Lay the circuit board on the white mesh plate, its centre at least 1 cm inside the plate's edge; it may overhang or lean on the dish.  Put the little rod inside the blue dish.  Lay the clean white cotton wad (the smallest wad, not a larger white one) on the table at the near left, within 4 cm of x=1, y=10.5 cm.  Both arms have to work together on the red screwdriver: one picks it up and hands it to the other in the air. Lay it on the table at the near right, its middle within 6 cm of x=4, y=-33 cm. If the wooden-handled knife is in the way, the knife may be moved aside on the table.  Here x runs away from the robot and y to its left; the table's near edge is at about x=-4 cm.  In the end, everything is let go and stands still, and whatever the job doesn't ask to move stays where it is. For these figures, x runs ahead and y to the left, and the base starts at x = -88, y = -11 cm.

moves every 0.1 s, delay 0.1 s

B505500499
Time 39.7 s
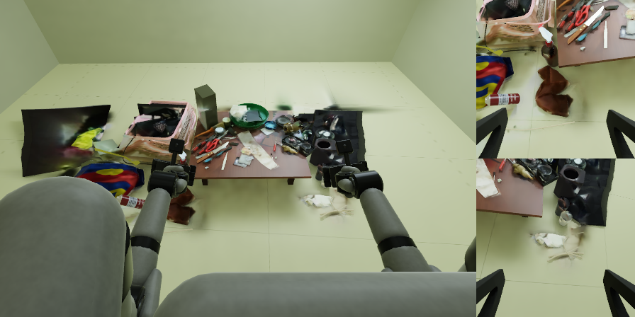C546 R589657385516567573597477500089e576603269 L446656387488565575597522496089e455603269

B510500500
B515500500
B518499499
B519499499
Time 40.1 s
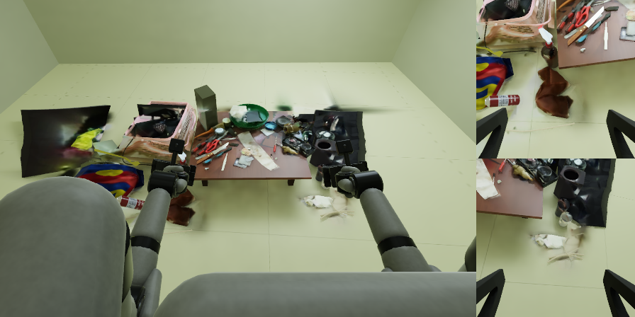C546 R589657385516567573597477499089e576603269 L446656387488565575597522496089e455603270

B519499500
B519499499
B519499499
B519499500
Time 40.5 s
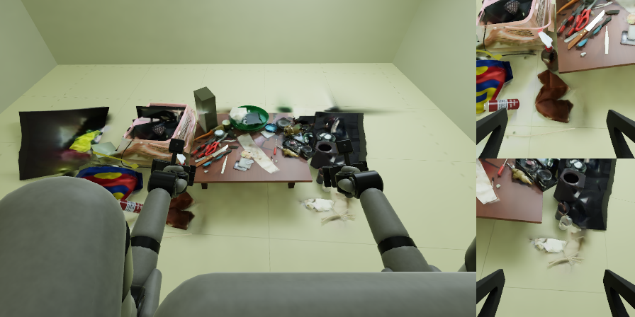C546 R590656385516567573597477500089e577603269 L447655386488565575597522497089e456603268

B519499499
B519499499
B519499500
B519499500
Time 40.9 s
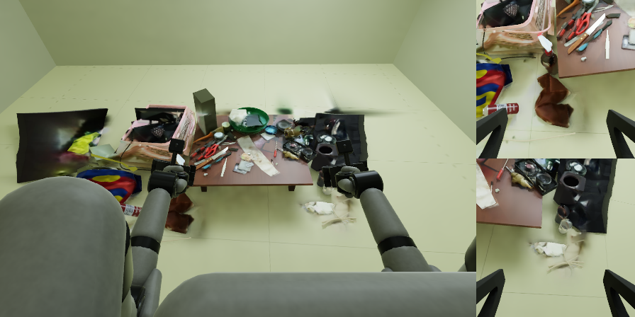C547 R588656384516567573597477500089e576603268 L445656385488565575597522497089e455603267

B519499499
B519499499
B519498500
B519498500
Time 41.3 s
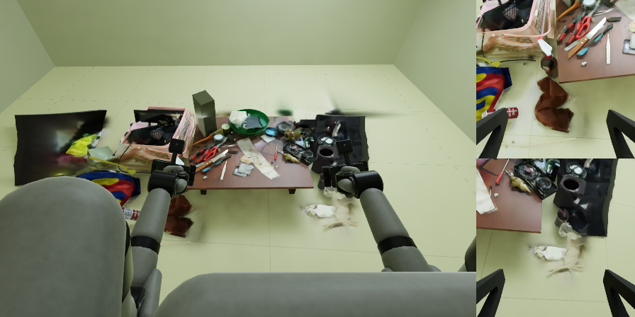C547 R585657380516567573597477499089e572604264 L442656383488565575597522496089e451604265

B519498499
B519499499
B519499500
B519499499
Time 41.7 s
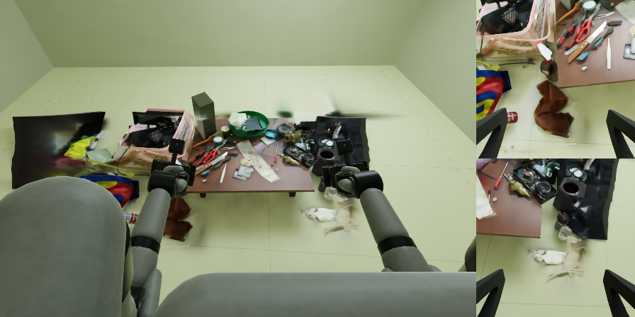C546 R589656384516567573597477500089e576603268 L446656386488565575597522497089e455603268

B519499499
B519499500
B519499500
B519499499
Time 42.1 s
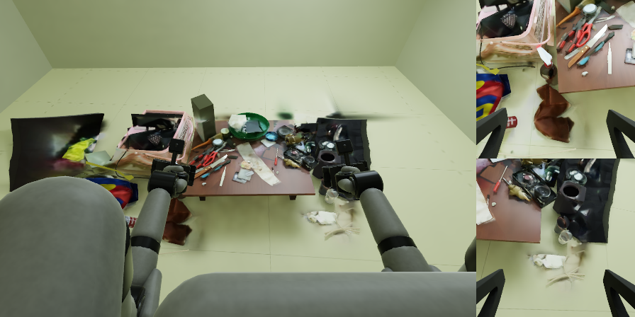C546 R587657384516567573597477499089e574604268 L444656386488565575597522496089e453604268

B519499499
B519498500
B519498500
B519498499
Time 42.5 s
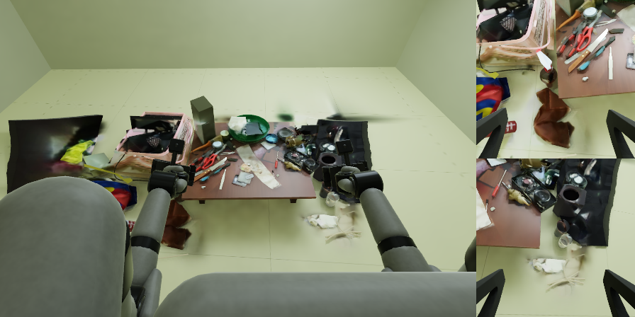C546 R588657387515567573597477501089e577604271 L445656387487565575598522498089e456604269

B519499499
B519499500
B519499500
B519499499
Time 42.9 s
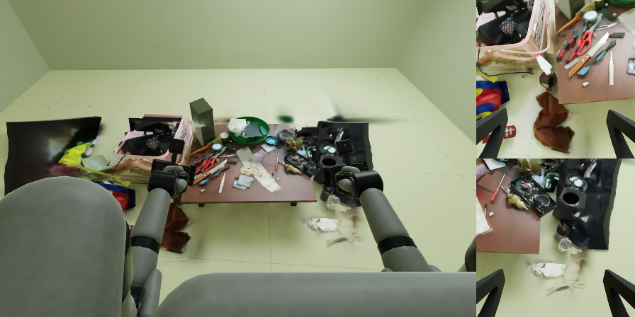C546 R590660386516567573597477500089e576607270 L447659388488565575597522496089e456607270

B519499499
B519499500
B519499500
B519499499
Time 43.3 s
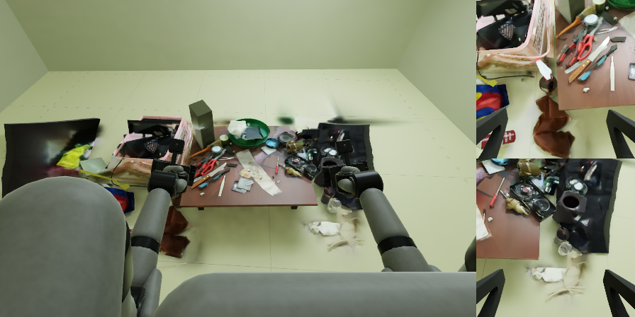C546 R589659383516567573597477500089e576606267 L446658384488565575597522497089e455606266

B519498499
B519498499
B519498500
B519499500
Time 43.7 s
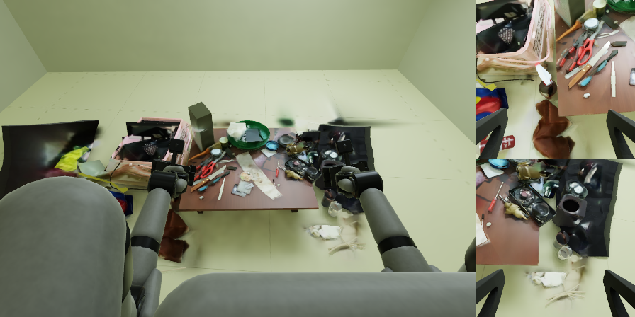C546 R590653385516567573597477499089e576600269 L447652388489565576597522496089e456600270

B519499499
B519499499
B519499500
B519499500
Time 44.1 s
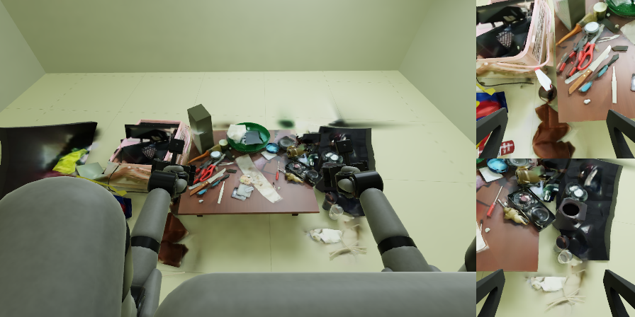C547 R591658382516567573597477499089e577605266 L448658385489565576597522496089e456605267

B519499499
B519499499
B519499500
B519498500
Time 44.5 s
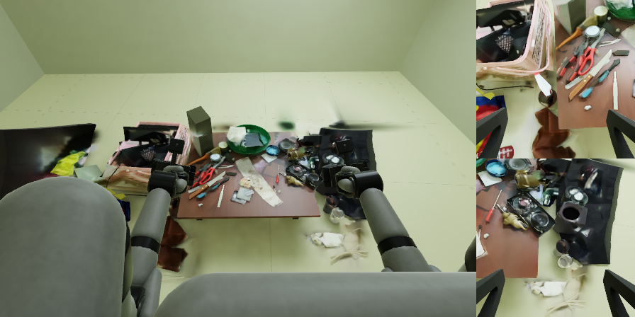C547 R588657384517567573597477498089e572604268 L445656388489565576597522495089e452604270

B519498499
B519498499
B519499499
B519499500
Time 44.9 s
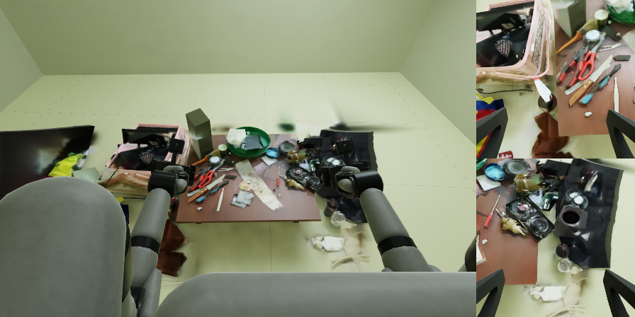C547 R589658382516567573597477499089e575605266 L446657385489565576597522496089e454605267

B519499500
B519499499
B519499500
B519499500
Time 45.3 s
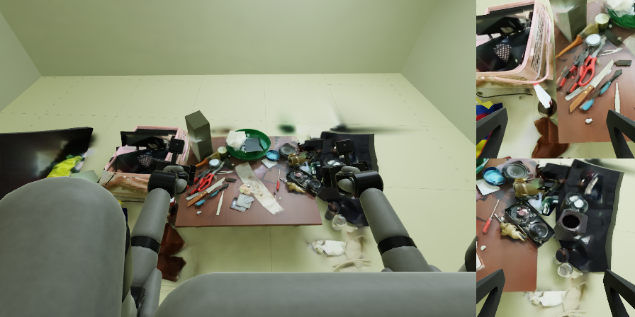C546 R589655385516567573597477499089e575602269 L446654388489565576597522496089e454602270

B519499499
B519499499
B519498500
B519498500
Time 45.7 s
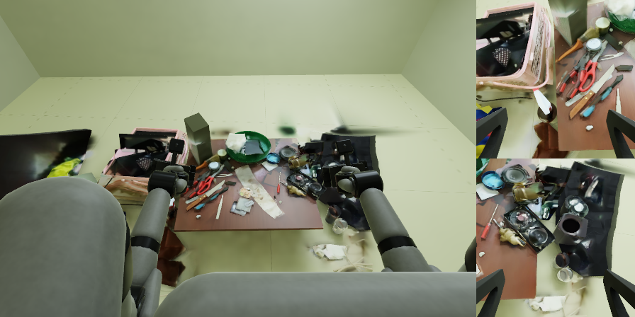C546 R592656387516567573597477500089e578602271 L449655389488565575597522496089e457602271

B519498499
B519499499
B519499500
B519499500
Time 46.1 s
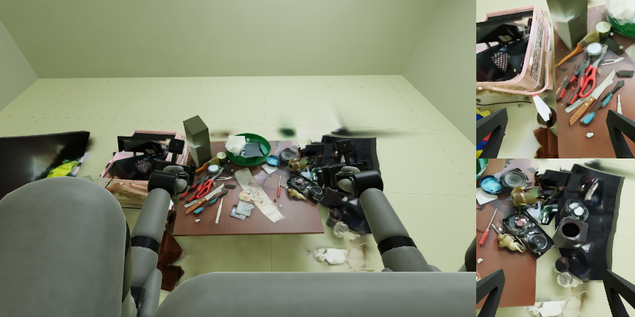C546 R587662385516567573597477499089e573609269 L444661387488565575597522496089e453609269

B519499499
B519499500
B519499500
B519499499
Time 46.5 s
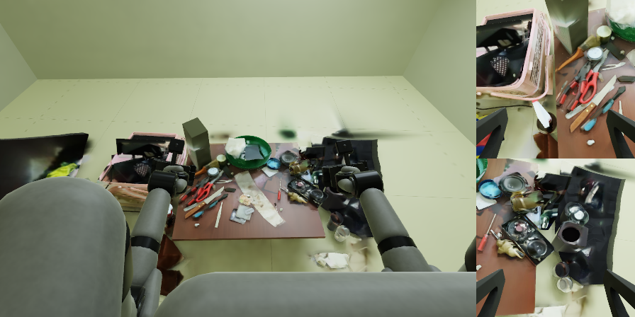C546 R588657384518567572597477498089e572604268 L445656389490565576597522494089e451604271

B519499499
B519498500
B519498500
B519498499
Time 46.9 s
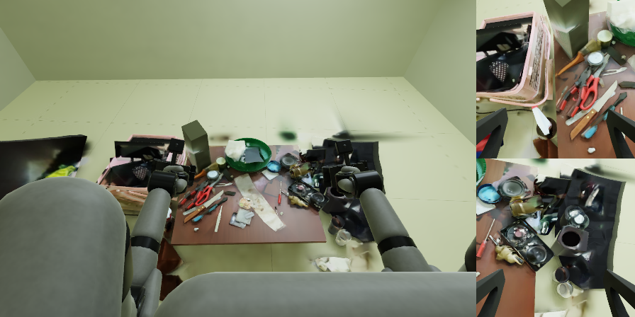C547 R588657383516567573597477500089e574603267 L445656385488565575597522496089e454603267

B519499499
B519499500
B519499500
B519499499
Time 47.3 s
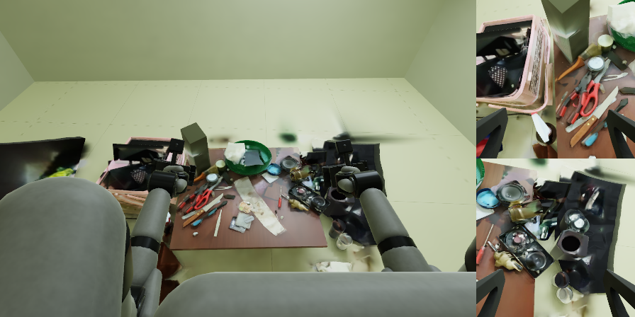C546 R590654382516567573597477500089e577601266 L447653383488565575597522497089e456601265

B519499499
B519499500
B519499500
B519498499
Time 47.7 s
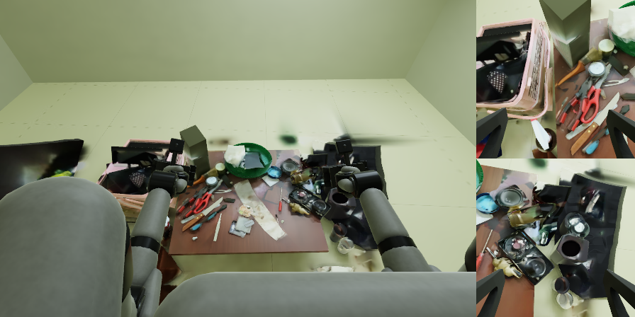C546 R585657387516567573597477500089e572603271 L442656389488565575597522497089e451603271

B519498499
B519498500
B519499500
B519499499
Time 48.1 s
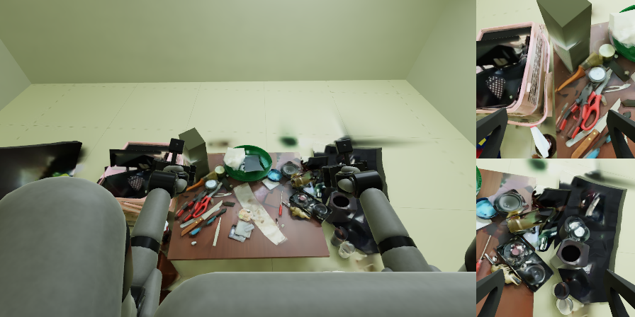C546 R588656384515567573597477500089e575603268 L445655385488565575597522497089e454603267

B519499499
B519499500
B519499500
B519499499
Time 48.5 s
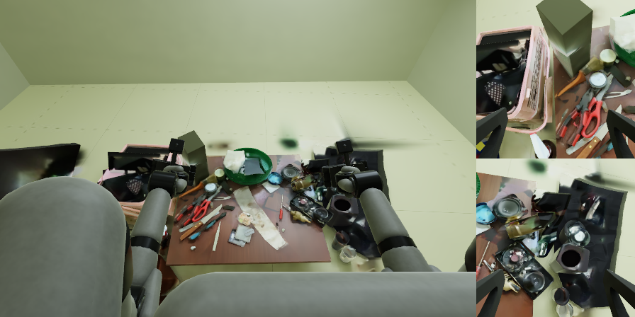C546 R589659385516567573597477499089e575605269 L446658388489565576597522496089e454605270

B519499499
B519499500
B519498500
B519498499
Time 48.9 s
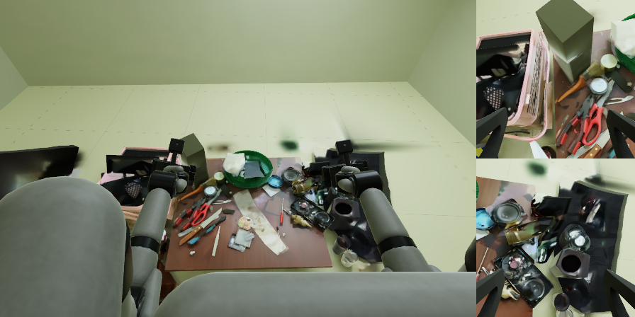C547 R585657383516567573597477500089e571604267 L442657385488565575597522496089e451604267

B519498499
B519499499
B519499500
B519499500
